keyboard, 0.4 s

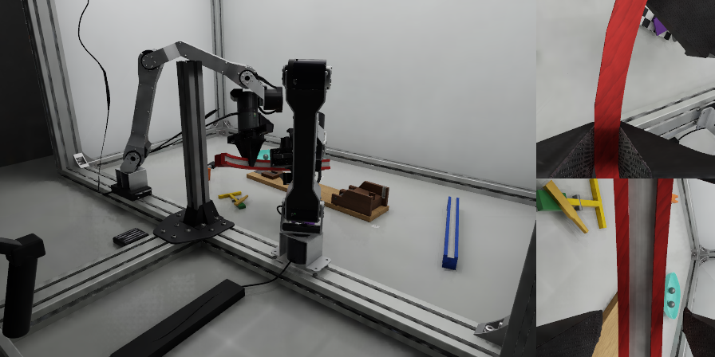R 39 370 1067, -35 45 82, -6 -88 46, 55. L -49 353 1029, 5 88 -48, 68 -38 -63, 14. Camera 500, 0 36 93, 100 0 0

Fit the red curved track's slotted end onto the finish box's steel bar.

R> a2 f2 w3 x5 L> x14
